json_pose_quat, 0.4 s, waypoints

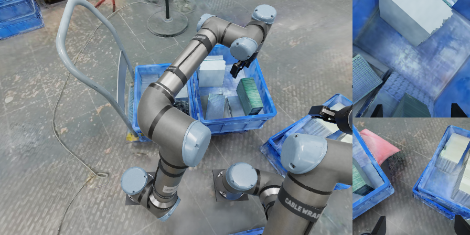R 93 -431 728, 43 -25 -87, -51 -86 0, 88. L 457 -276 555, 8 -3 -100, 62 -78 8, 87. Camera -168 46 1261, 48 -1 -88, -4 -100 -1
{"right": {"position": [0.093, -0.431, 0.728], "rotation": [0.067, 0.932, -0.255, 0.248], "gripper": 0.088}, "left": {"position": [0.457, -0.276, 0.555], "rotation": [0.029, 0.943, 0.330, 0.033], "gripper": 0.087}}

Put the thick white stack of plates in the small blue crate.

{"right": {"position": [0.093, -0.431, 0.727]}, "left": {"position": [0.577, -0.219, 0.543], "rotation": [0.037, 0.776, 0.629, 0.037]}}
